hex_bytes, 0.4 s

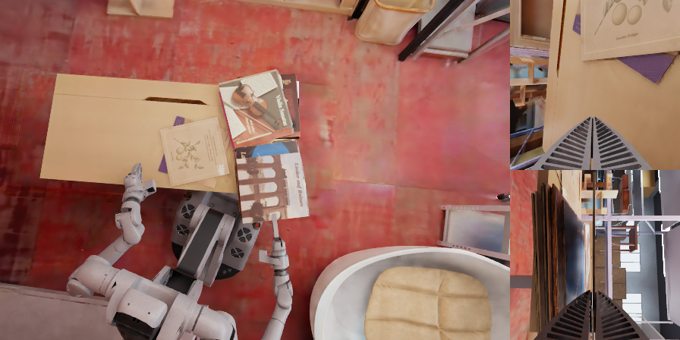R 88 1409 -60, -10 1 99, 0 -100 1, 4. L -569 1404 188, -18 64 75, 15 77 -62, 0. Camera 1520, 0 99 12, 100 0 0

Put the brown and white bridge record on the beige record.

8027FB800800800800FFF800800800800800800FFF
